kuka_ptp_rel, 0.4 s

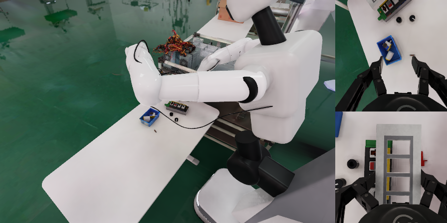R joints 86 -69 -91 66 -127 -45 124, 548 -109 92, 42 19 -89, 40 -92 -1, 81. L joints -112 44 78 -72 81 78 -11, 484 194 305, 22 -36 -91, -93 20 -30, 59. Camera -136 689 997, 50 -49 -71, -69 -72 0

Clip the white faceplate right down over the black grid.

R: PTP_REL {A1 -1.04, A2 -2.32, A3 -0.04, A4 1.54, A5 -4.44, A6 -2.01, A7 5.58}
R: GRIP(64.3)
L: GRIP(59.8)
